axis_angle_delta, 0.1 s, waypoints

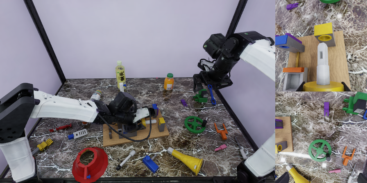R 308 -302 252, 27 4 -96, 14 -99 -1, 96. L 250 -23 91, 31 -65 -70, -95 -17 -26, 50. Camera -171 -6 653, 76 1 -65, 0 -100 -1

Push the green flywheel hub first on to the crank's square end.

right position: 0.0 0.0 0.0; rotation: 0.59 -0.56 -0.58 0.2
left position: 0.0 -0.2 -1.0; rotation: -0.26 0.63 0.73 0.8; gripper: 3.8
